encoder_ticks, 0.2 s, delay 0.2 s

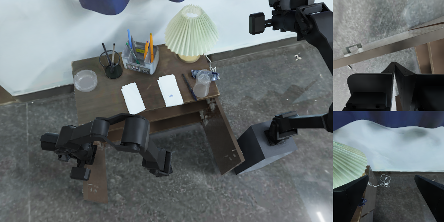R joints 0 70 75 -44 1 -1, 353 -232 283, 77 -2 -64, 0 -100 2, 86. L joints 67 99 53 -43 0 0, 105 483 -7, 0 0 -100, 93 -38 0, 0. Camera -165 266 900, 39 -11 -91, -26 -97 1
2046,2845,2899,1542,2059,2041,86,2812,3178,2649,1556,2049,2045,0

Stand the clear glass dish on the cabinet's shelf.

2046,2845,2899,1542,2059,2041,86,2811,3146,2668,1506,2049,2044,0
